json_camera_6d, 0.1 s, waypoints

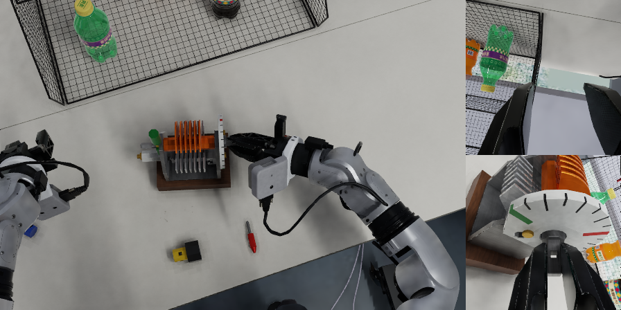R 2 -19 853, -89 -23 40, -3 -84 -54, 10. L -301 -22 817, -17 -52 83, -92 38 5, 40. Camera 917, 0 -31 -95
{"right": {"position": [0.002, -0.019, 0.853], "rotation": [-0.462, 0.493, -0.737, -0.031, -0.840, -0.542], "gripper": 0.010}, "left": {"position": [-0.301, -0.022, 0.817], "rotation": [0.339, 0.763, 0.551, -0.925, 0.377, 0.046], "gripper": 0.040}}

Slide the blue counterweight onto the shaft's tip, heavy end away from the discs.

{"right": {"position": [0.003, -0.019, 0.853], "rotation": [-0.457, 0.493, -0.741, -0.032, -0.841, -0.540], "gripper": 0.000}, "left": {"position": [-0.354, 0.062, 0.852], "rotation": [0.742, 0.612, 0.272, -0.594, 0.789, -0.155], "gripper": 0.044}}
